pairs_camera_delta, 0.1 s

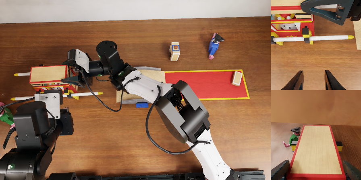R -248 -63 680, -99 11 8, -8 -94 33, 63. L -230 67 611, -4 -35 94, 100 -5 2, 26. Camera 793, 0 -36 -93

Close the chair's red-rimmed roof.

R: position x=+1 y=-2 z=+2 rotation rx=-0.5 ry=+0.1 rz=+0.4 grip=+30 | L: position x=+0 y=+0 z=+0 grip=+1
